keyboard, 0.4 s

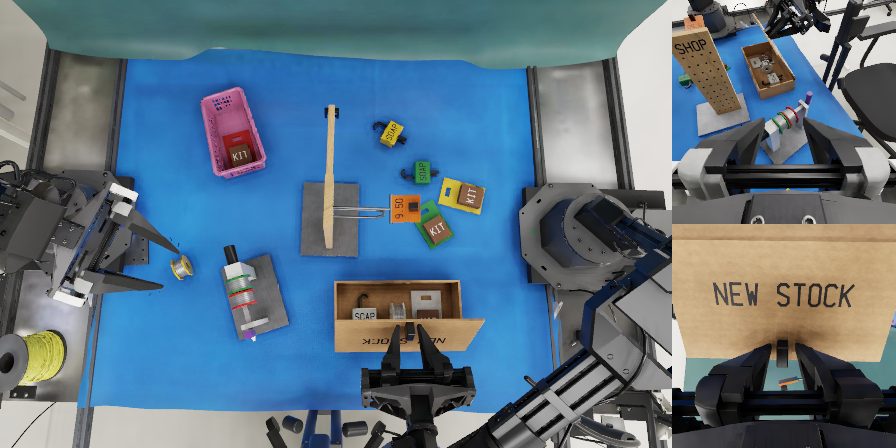R 116 626 -56, 1 62 79, -100 3 -1, 26. L -227 523 44, 83 44 -34, -37 -1 -93, 43. Camera 771, 1 98 19, 100 -1 0

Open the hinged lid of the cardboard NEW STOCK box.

R> d1 r7 w3 k8 L> x1
